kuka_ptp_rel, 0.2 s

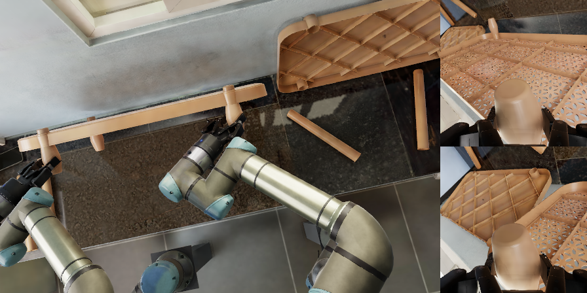R joints 135 -82 103 -105 -159 61, 445 -39 463, 63 -68 -37, 44 71 -55, 56. L joints 132 -86 109 -115 -159 52, 445 560 469, 63 -68 -37, 45 71 -55, 56. Camera 140 -49 1546, 20 7 -98, -21 -97 -11

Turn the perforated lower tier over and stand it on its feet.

R: PTP_REL {A1 0.25, A2 0.11, A3 0.49, A4 0.03, A5 -1.05, A6 3.04}
R: GRIP(16.7)
L: PTP_REL {A1 0.28, A2 0.16, A3 0.70, A4 -0.41, A5 -1.21, A6 2.84}
L: GRIP(16.4)
